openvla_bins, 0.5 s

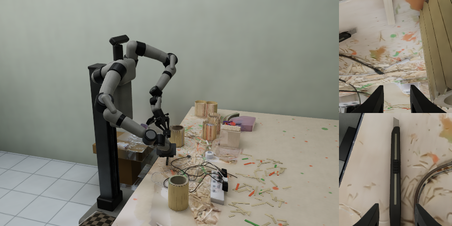R -13 232 1699, 4 50 87, 100 0 -5, 30. L -17 103 1860, 44 90 4, 54 -30 78, 22. Camera 857, 0 -94 -34

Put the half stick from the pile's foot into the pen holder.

128 128 128 128 128 128 86 117 164 141 116 119 106 66
